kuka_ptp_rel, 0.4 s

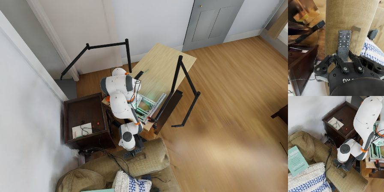R joints 25 23 12 -143 -15 170 80, 367 314 252, 4 8 -100, 51 85 9, 44. Camera 583 586 1640, -46 -31 -83, -57 83 0

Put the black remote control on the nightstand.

PTP_REL {A1 -7.53, A2 -9.81, A3 0.43, A4 -4.58, A5 6.67, A6 -7.02, A7 -16.35}
GRIP(3.1)
